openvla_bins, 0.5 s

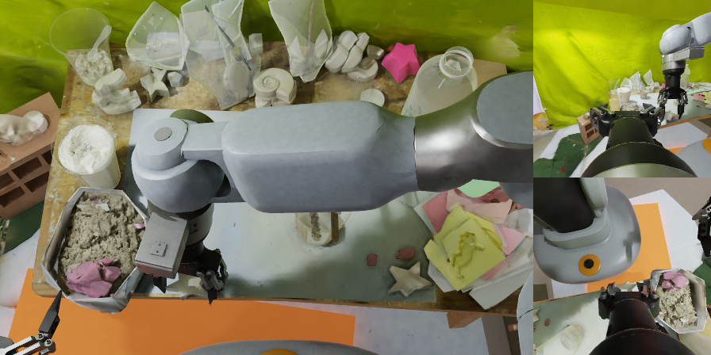R -110 164 932, -5 60 80, -98 -20 9, 64. L -308 130 839, 25 -77 58, 97 24 -9, 102. Camera 961, 0 -38 -93

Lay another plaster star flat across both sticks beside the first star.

139 108 118 128 126 125 61 128 128 128 128 128 128 255
